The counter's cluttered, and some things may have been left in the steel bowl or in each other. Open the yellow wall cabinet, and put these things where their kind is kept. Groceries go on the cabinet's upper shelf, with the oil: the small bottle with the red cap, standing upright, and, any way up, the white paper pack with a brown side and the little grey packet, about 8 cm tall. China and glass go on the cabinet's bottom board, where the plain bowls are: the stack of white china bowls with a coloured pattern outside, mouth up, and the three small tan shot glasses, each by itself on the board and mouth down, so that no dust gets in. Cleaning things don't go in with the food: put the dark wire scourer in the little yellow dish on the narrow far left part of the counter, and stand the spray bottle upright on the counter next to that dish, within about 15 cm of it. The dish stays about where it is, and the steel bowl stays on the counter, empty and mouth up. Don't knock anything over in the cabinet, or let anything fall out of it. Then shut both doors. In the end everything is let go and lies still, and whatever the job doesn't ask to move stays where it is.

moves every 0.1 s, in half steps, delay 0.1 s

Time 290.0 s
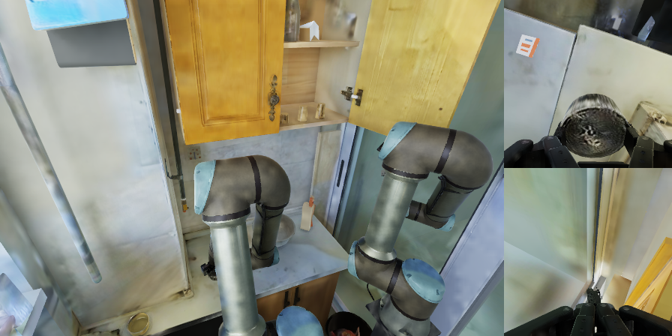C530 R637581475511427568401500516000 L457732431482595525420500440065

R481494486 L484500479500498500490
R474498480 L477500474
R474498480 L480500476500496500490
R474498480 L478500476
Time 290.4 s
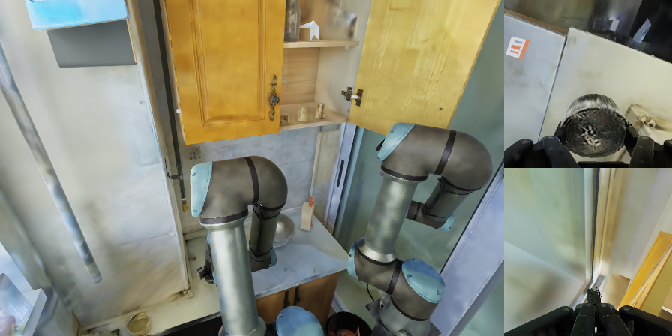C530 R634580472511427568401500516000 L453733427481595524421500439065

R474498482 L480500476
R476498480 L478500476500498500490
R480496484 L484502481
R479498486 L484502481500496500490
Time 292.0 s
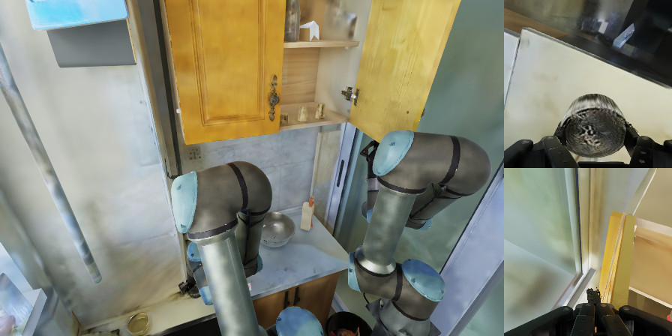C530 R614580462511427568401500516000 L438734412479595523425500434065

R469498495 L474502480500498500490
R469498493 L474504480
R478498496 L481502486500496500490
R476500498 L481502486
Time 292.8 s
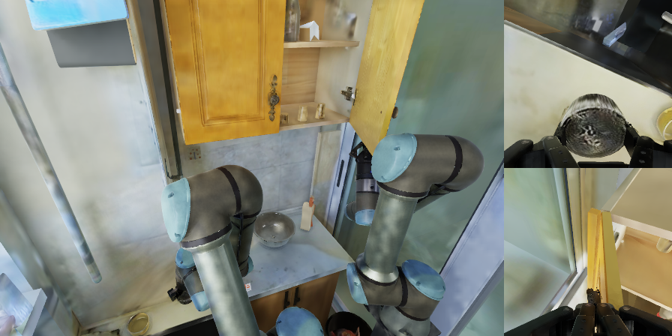C530 R604580461511427568401500516000 L429734406478595523427500432065

R468498503502498500500 L470504485
R468500503 L470502485502498500490
R476500500 L477502490
R474498503500498500500 L479502490
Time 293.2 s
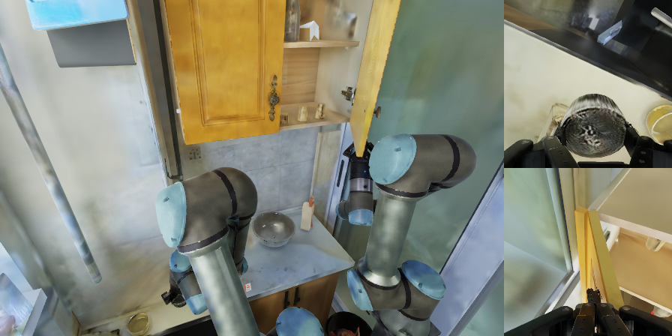C530 R598580462511427567401500516000 L423735403477595523428499430065

R475496509500496500500 L477502490500498502490
R467498513500494500500 L473504489
R469498511500492500500 L471502491500496502490
R467498511500492500500 L471502489
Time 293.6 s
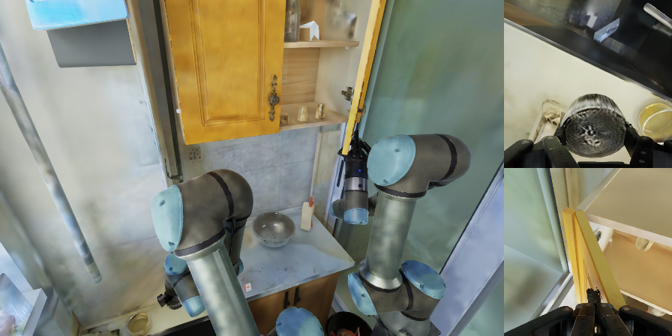C530 R593580463509427568401500513000 L419735401476594523429499430065

R469498511500492500500 L473502489
R467498511500494500500 L471504489500498500490
R471498511500494500500 L473504491
R471498515500494500500 L473504489502496500490
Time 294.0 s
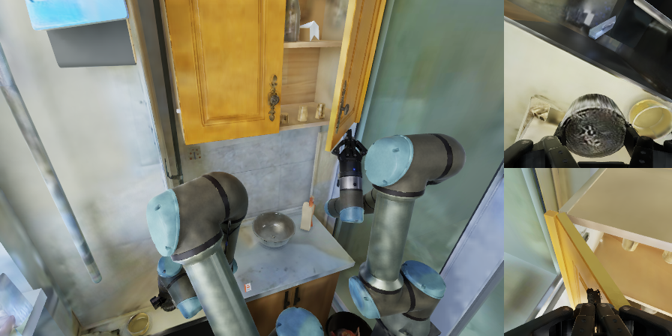C530 R588580465506427568400500508000 L414735399475594523430499428065

R474498517500494500500 L473504489
R472496519500492500500 L469504489502496502490
R474496519500492500500 L469504489
R472498521500492500500 L469504489
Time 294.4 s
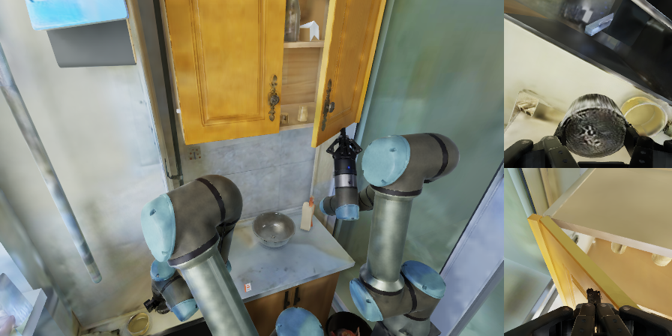C530 R583579468503427568400500504000 L408736397474594524432500427065

R472498521500494500500 L469504489
R472498521500494500500 L471504491500498500490
R479498514502494500500 L477504492
R483498514 L477504492500496502490
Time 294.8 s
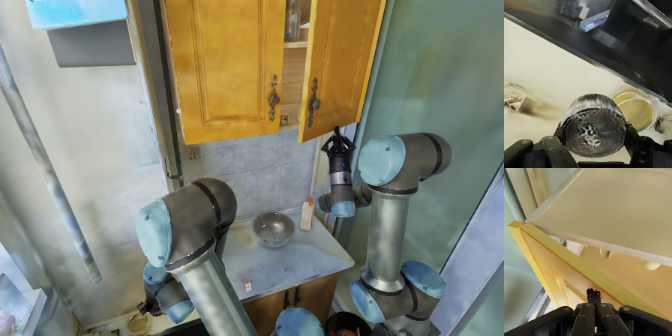C530 R578579472500427568400500500000 L403737396474594523432499426065

R485498514500496500500 L475506490
R486496517500496500500 L469506489
R485498516500494500500 L469506489502498500490
R485498516 L471506489
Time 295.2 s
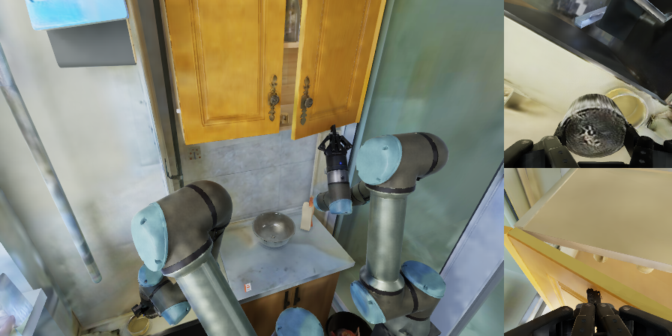C530 R576579475498427568400500497000 L398737394472593523433499425065

R487498515500496500500 L473506489502496500490
R487498515 L477506490
R487498511500496500500 L479506492
R491500507 L485504495
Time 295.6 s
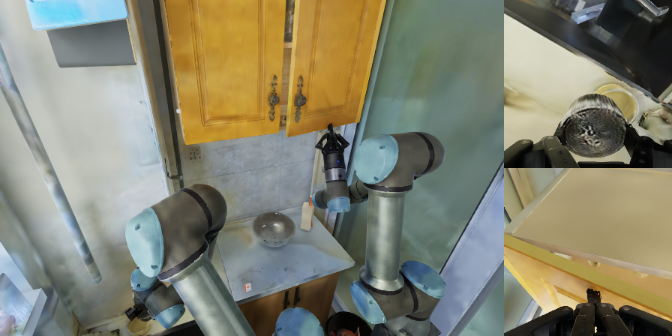C530 R574578478497427568400500495000 L393738392472593524435500424065

R495498507 L487506495
R495498507500498500500 L487508495
R495498509 L485508495500498502490
R495500507500496500500 L487508495
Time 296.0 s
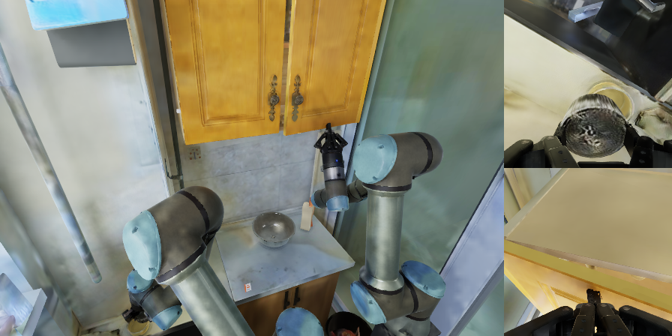C530 R573578479496427568400500494000 L390739391472593524435500424065

R495500507 L489506495
R497500506 L489506495
R497500506 L490504497
R496498504 L492506497
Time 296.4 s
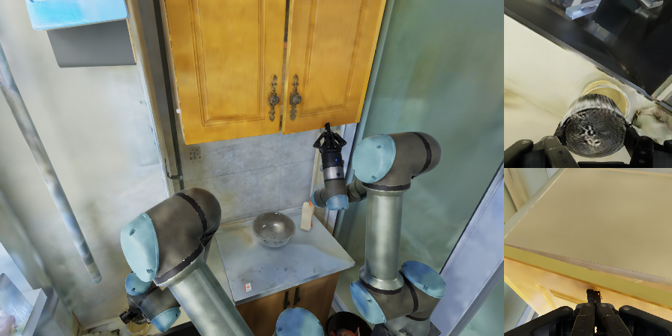C530 R572578480495427568400500492000 L388740390471593524436499424065

R496498504 L494504497
R496498502 L494504499
R496500502500498500500 L494504499
L494504499
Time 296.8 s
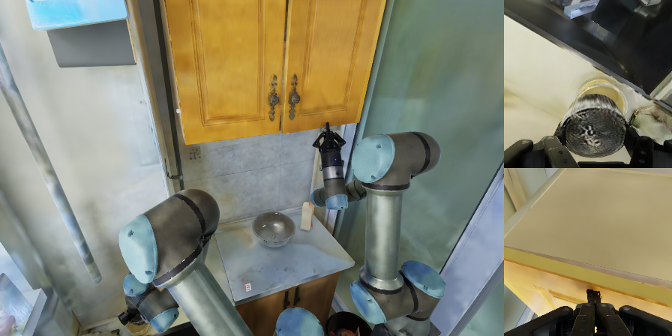C530 R571578481495427568400500492000 L387741390471593524436499424065

R498500502 L496504496
R498500504 L496504498
R498500504 L496504498
R498500504 L494502499
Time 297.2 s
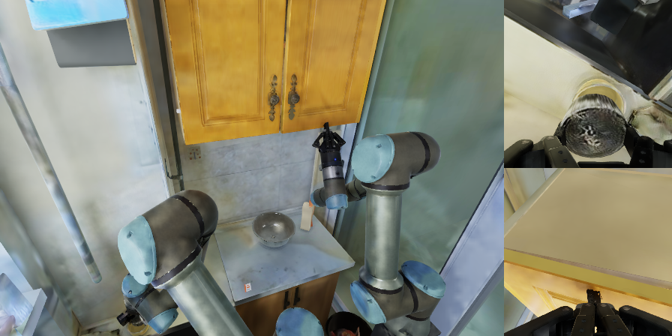C530 R571578481494427568400500491000 L386742390471593524436499424065

R498498502 L496502496
L496504498500498500490
R498498502 L496504498
R498500502500498500500 L494504499
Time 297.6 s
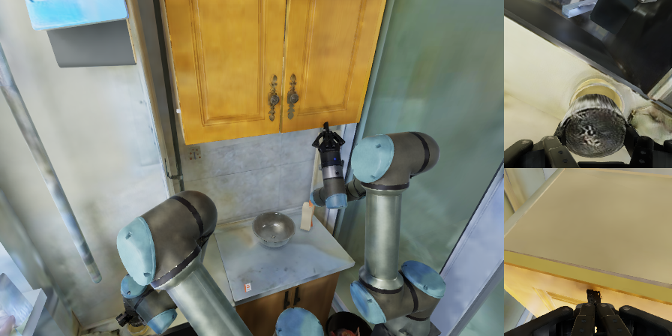C530 R571578482494427568400500491000 L385742389471593524436499423065

R496500502 L494502499
L496502498
hold
hold
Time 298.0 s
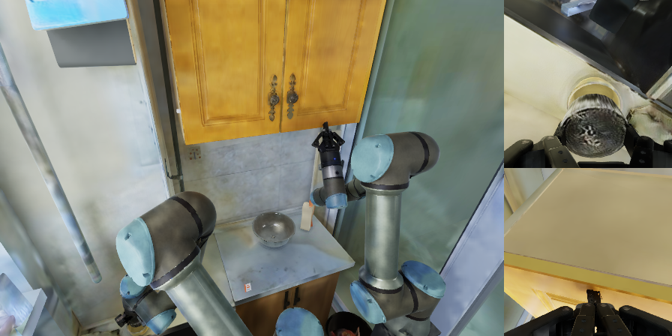C530 R571578482494427568400500491000 L384742389471593524436499423065

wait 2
L498510500
R500500502 L496518500
L496522500
L496520500
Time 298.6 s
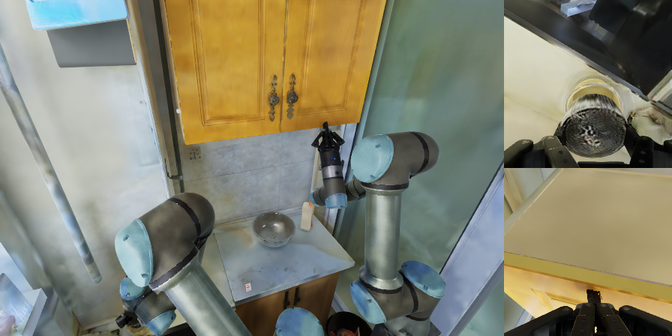C530 R570578482494427568400500491000 L384745389471593523436499423065

L496512500
L496512500
R500500502 L498510500
L500514500
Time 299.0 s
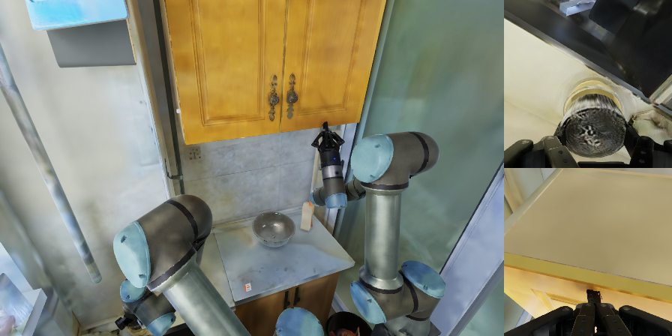C530 R570578482494427568400500491000 L383747389471593523436499423065

L498512502
L498512502
L498510502
R500500500 L500508500
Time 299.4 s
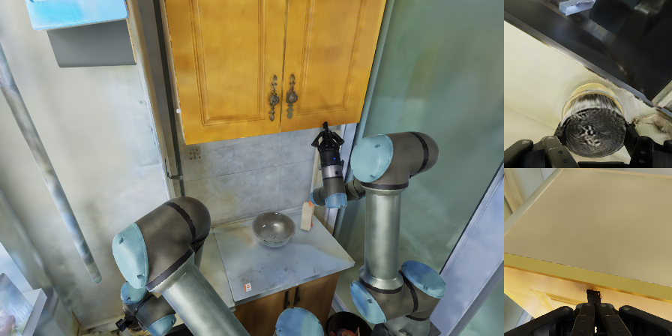C530 R570578482494427568400500491000 L383750389471593523436499423065

L500506500
R498500500 L500506500
L498506500
L498506502
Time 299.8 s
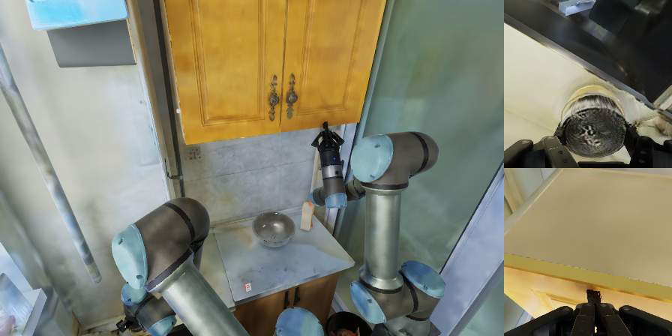C530 R570578483494427568400500491000 L383751389471593523436499423065

L498506502
L500504502
R500500502 L500504500
L500504500
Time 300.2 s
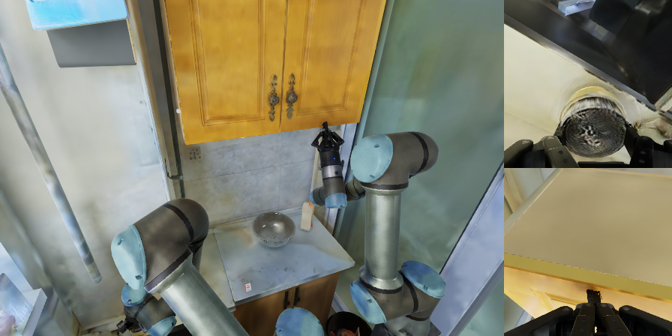C530 R570578483494427568400500491000 L383752389471593523436499423065

L500506500
L500506502
L500506502
L500504502
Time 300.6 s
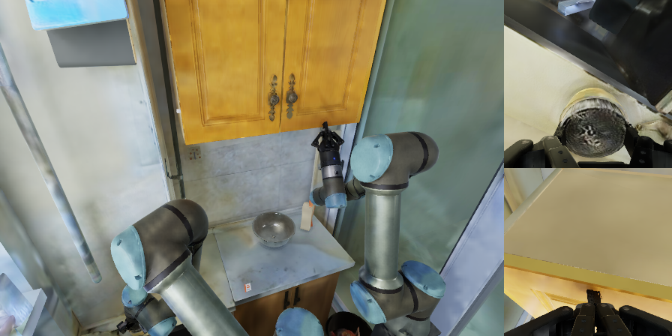C530 R570578483494427568400500491000 L383753389471593523436499423065

L500504502
L500504502
hold
hold
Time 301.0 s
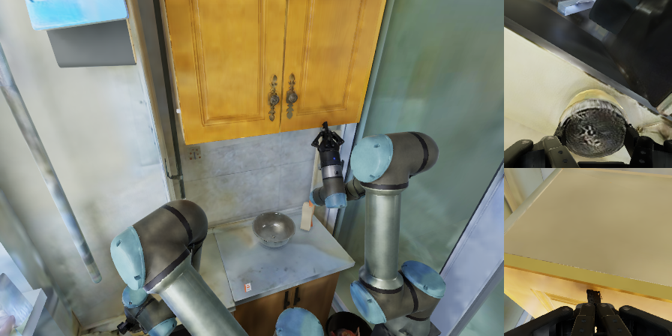C530 R570578483494427568400500491000 L383754389471593523436499423065

hold
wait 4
L500500500500500500524
L500500500500500500524
L500500500500500500524
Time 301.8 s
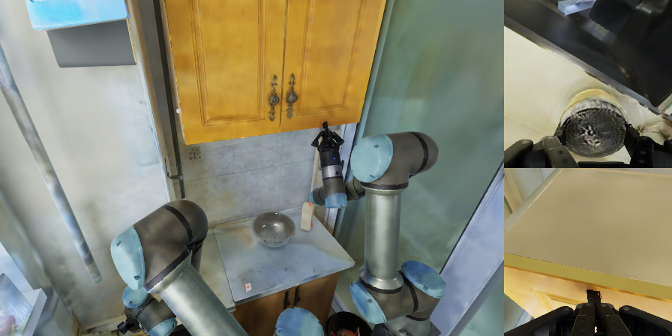C530 R570578483494427568400500491000 L383754389471593524436499423068

L500500500500500500517
hold
hold
hold
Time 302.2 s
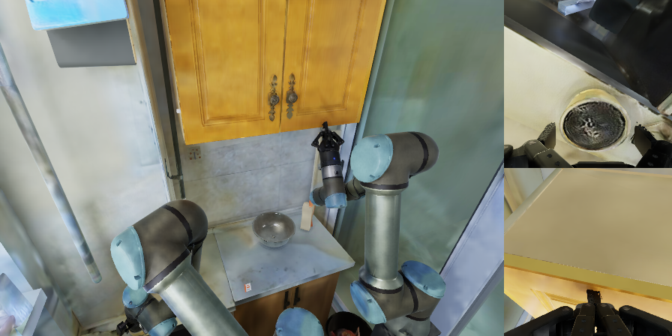C530 R570578483494427568400500491000 L383754389471593524436499423088

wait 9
R502504496 L500488500
R505508487498500500500 L500476500
R508510481496500498500 L500466500
R510508479496500498500 L500464500
R510508479496500498500 L502464500
R508508479496500500500 L502466500498502500500
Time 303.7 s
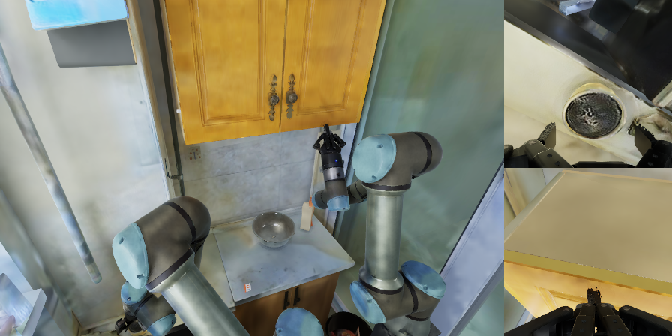C530 R571580480493429570400501491000 L383749389471593524436499423088

R510504479490498499500 L512474503492506503500
R510502479484498500500 L521482508488512505500
R510500479480498498500 L529488511486514505500
R510500479480500498500 L527488511486514505500
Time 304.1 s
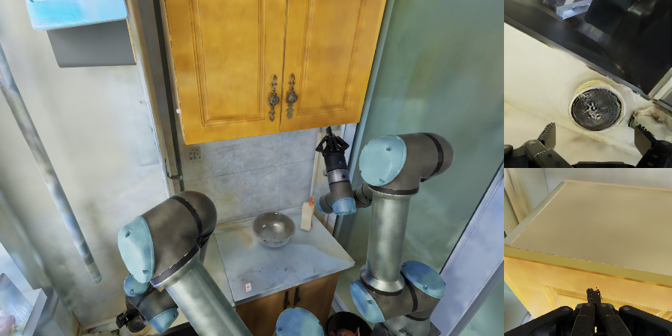C530 R573581476492435575401501490000 L386744390470593520433494426088

R509498485488500497500 L519492508488510503500
R507498491492500499540 L519494508490508503500
R506498495492500499540 L523496510492508503500
R505496493488500499540 L529494513492508503500
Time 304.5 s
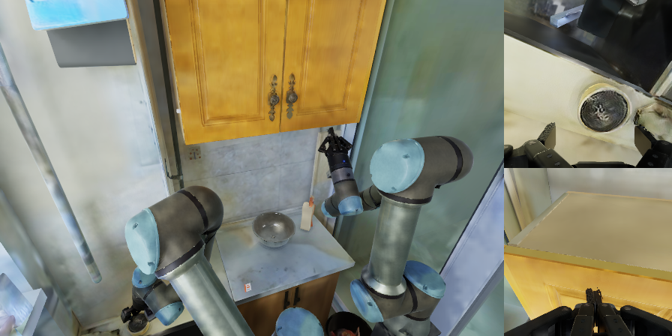C530 R574582474491442581401501489010 L390743392469594515428488431088

R505496491488500499540 L529494513492508503500
R505496493490500499540 L529494511492508503500
R505498493490498499540 L529494511490510503500
R505496493490498499531 L529494511490510503500
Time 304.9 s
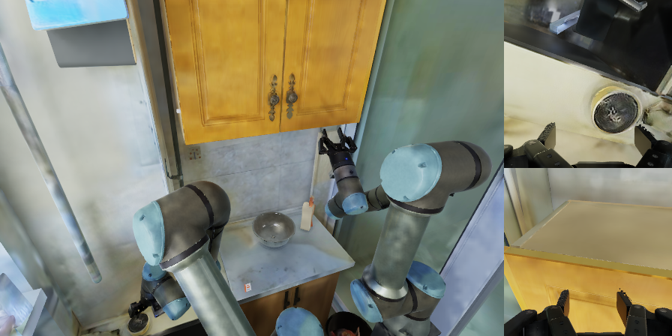C530 R575581474490448585401501489064 L395743394468594512425483436088

R503498494494500499518 L519496508494506501500
R504496496494500499505 L519498508496504500500
R504498498494500499500 L521496510494506503500
R504496496492500499500 L529496513492508503500
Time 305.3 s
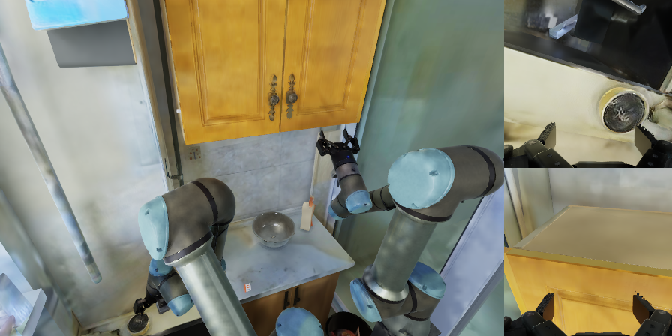C530 R575581473489453587401502488088 L399742396468594510423480440088

R504498496492500499500 L529494511492508503500
R506498495492500499500 L529496511492508503500
R504498496492500499500 L531496511492508503500
R504498498492500499500 L529498513492508503500
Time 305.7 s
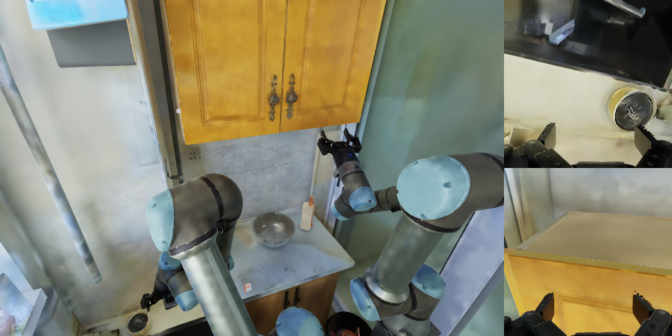C530 R576581473488458590401502488088 L405742398466594507420475445088

R504496496492500499500 L527496513494506503500
R504496496492500499500 L527496511494508503500
R504498496492500499500 L529496511494508503500
R504498498492500499500 L529496513492508503500
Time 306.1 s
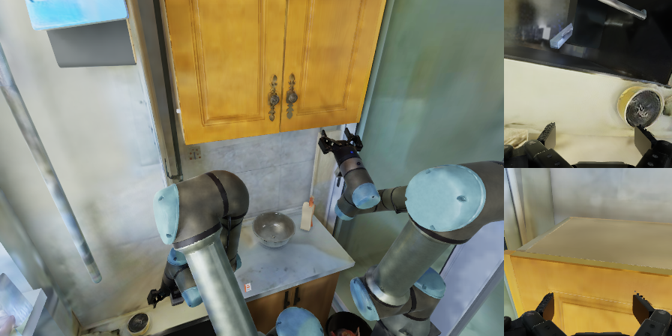C530 R576580473488463592401502488088 L410742400465594504418472450088

R504498498494500501500 L529496513492506503500
R504496498494500501500 L529496511492508503500
R504498498494500501500 L529498511492508503500
R504496496492498499500 L529498513492508503500
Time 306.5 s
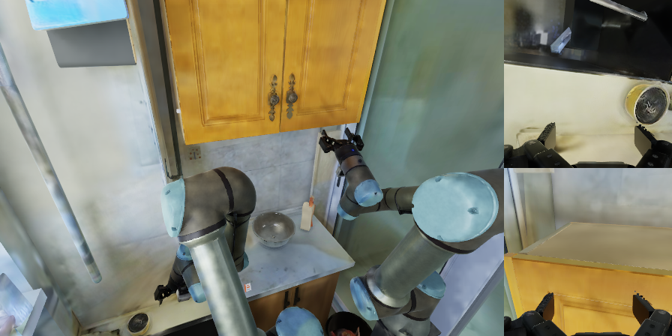C530 R576580472488467594401502488088 L415741403464593501416468456088

R504498496492500499500 L529496513494506503500
R504496496492500499500 L529496513494508503500
R504498498494500499500 L529496511494508503500
R504496498494500499500 L529498513492508503500
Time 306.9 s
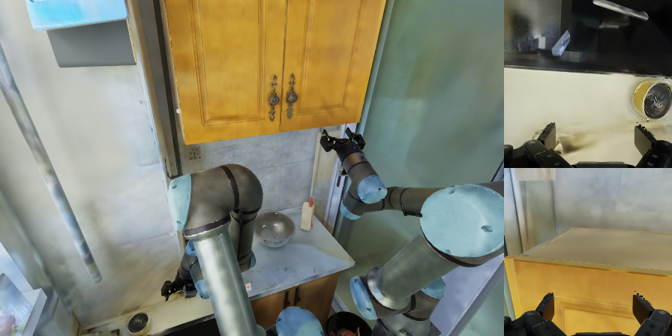C530 R577580472487473595401502487088 L421741405462593499415465461088

R504496498494500499500 L529498513492508503500
R504496498492500499500 L529498513492508503500
R504494496494500499500 L529498511494508501500
R504496498494500501500 L529496513494508503500
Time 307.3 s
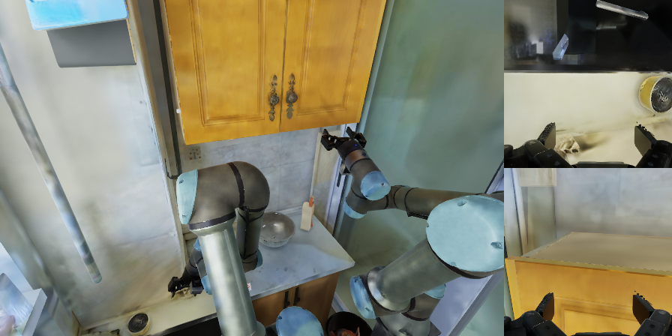C530 R577580472487478597401503487088 L426741408460592497414462468088

R502496498494500501500 L527498513494508503500
R502496498494500501500 L527498513492508503484
R504496496494500499500 L527498513492506503484
R504496496494500499500 L530496515492508503485
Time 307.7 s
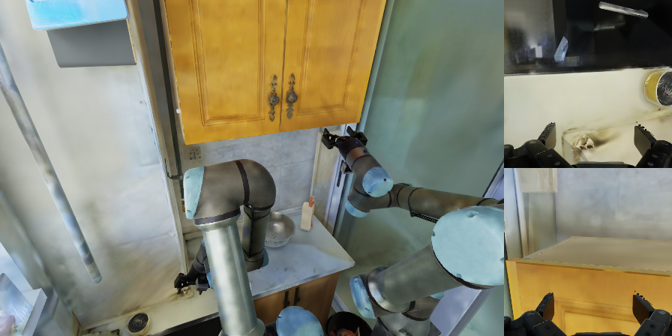C530 R578579472486482597401502487088 L431741410459591495413459474080

R504494498492498499500 L528496515494508503500
R502496498492500499500 L527498513494508503500
R504496498494500499500 L527498513494508503500
R504496496494500499500 L530498515492508503500
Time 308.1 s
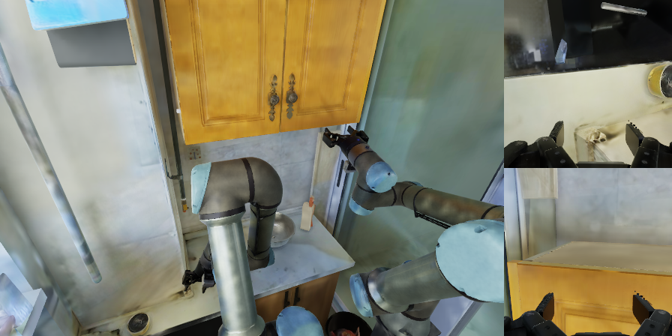C530 R578579472486487598401502486088 L437740413457590493412457480072

R504494498494500501500 L528498515492508503500
R504494498494500501500 L526498516492508503500
R504496498494500501500 L526496518494508503500
R504496496494500499500 L526496520494508503500
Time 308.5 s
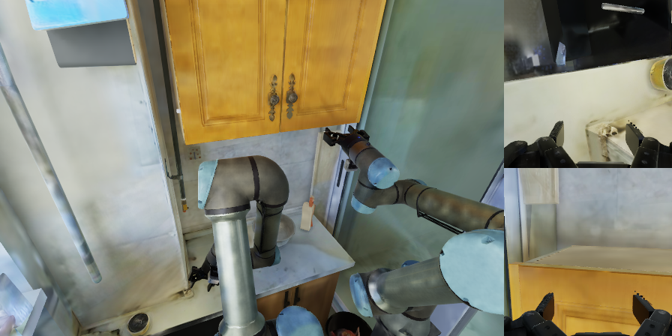C530 R579579472486492599401502486088 L442740416455589491412454487072

R502496496492500499500 L526498520494508503500
R502496498492500499500 L526498520494508503500
R504496496494498499500 L526498518494508503500
R504496498494500499500 L526496520494508503500
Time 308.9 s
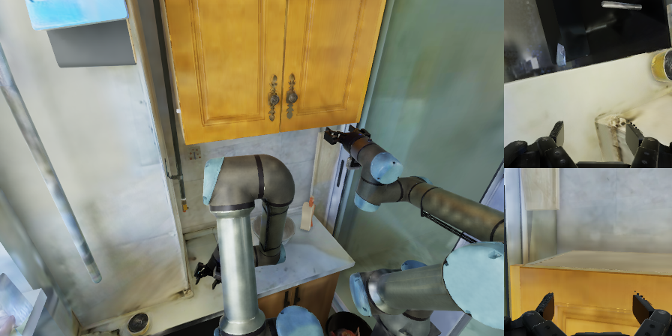C530 R579579471485497599401502485088 L447740420453588490412452493072

R504496498494500499500 L524498518494508503500
R502496498492500499500 L526496520494508503500
R504496496494500499500 L526498520492508503500
R504496496494500499500 L526498520492508505500
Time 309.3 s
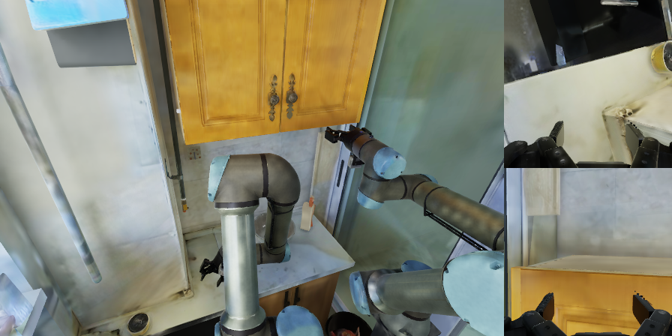C530 R579578471485502599401502485088 L451740423451587489413451500072

R504496498494500499500 L524498520494508505500
R504496498492500499500 L526498518494508503500
R504496498492500499500 L526498518494508503500
R504496496492500499500 L526498520492508503500
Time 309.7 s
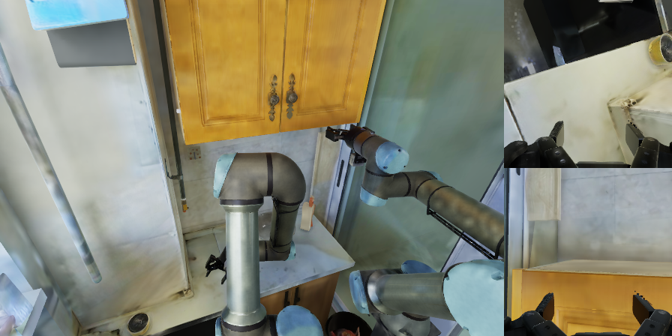C530 R580578471485507599401502485088 L456740426449585488414449506072

R504494496494500501500 L524498520494508503500
R504494496494500501500 L524498520492508503500
R504496498494500499500 L526500518494508503500
R504496496492500499500 L526500520492508503500
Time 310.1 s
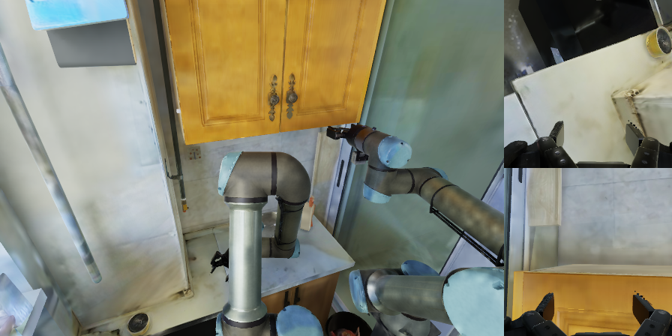C530 R580578471485512598401502484088 L461739430447584487416448513072

R504496496492498499500 L526500518494508503500
R504496496492498499500 L524498518492510505500
R504496498492500499500 L526498518494510505500
R504496496492500499500 L526500520492508503500
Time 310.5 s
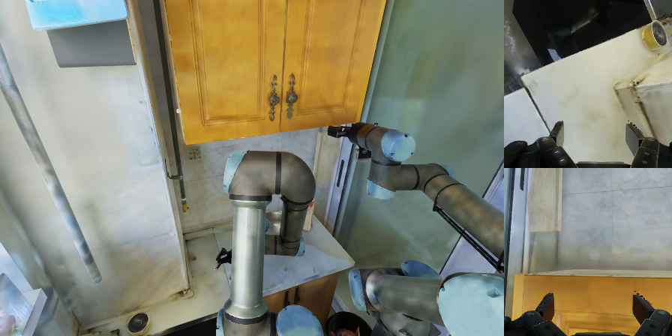C530 R581578470484518597401502483088 L466739434444582487418447520072

R504496496494500499500 L526500520494508503500
R504496496494500499500 L524500518494508503500
R504496498492500499500 L524498518494508503500
R504494496492500499500 L524498518492508503500
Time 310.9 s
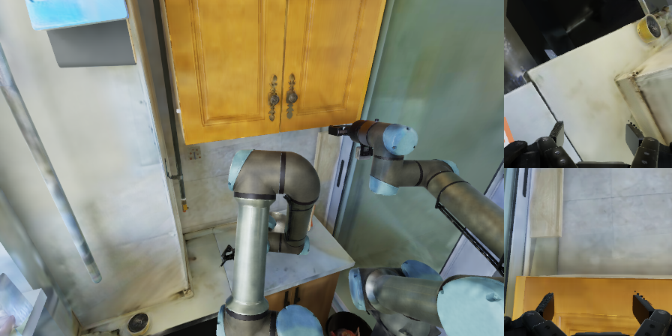C530 R581578470484523596401502483088 L470739437442580487420446526072

R504494496492500499500 L526498520492508503500
R504496496492500499500 L526500518492508505500
R506496495492500499500 L526500520494508505500
R506496495492498499500 L526500518494508505500
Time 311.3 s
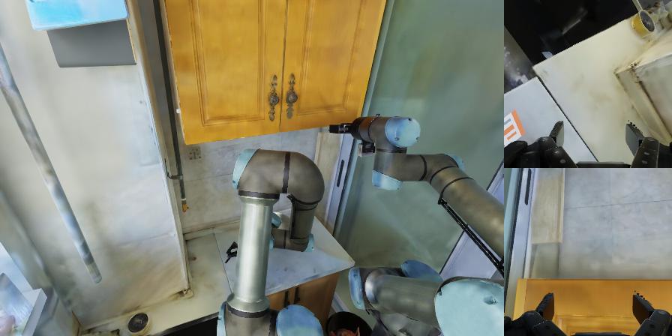C530 R582577469484529594401501483088 L475739441439578487423446533072

R504496496494500499500 L524498518494508503500
R504496496492500501500 L524498518492508503500
R504496496492500501500 L524498520492508503500
R506496495490498499500 L526500520492508503500
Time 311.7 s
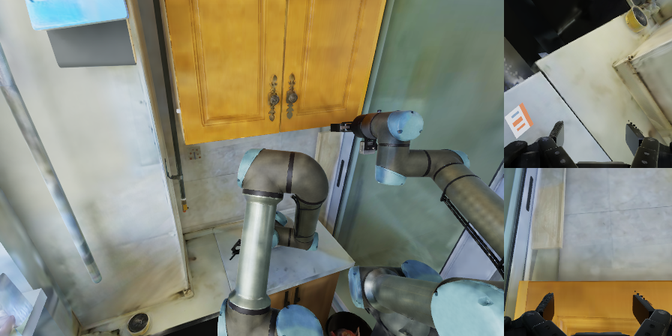C530 R582577469484534593402501483088 L480739444437577487425446538072

R504496496492498499500 L526500518494508503500
R504496496492500499500 L526500518494510503500
R504496496492500499500 L526498518494510505500
R506496495492500499500 L526498520492508505500
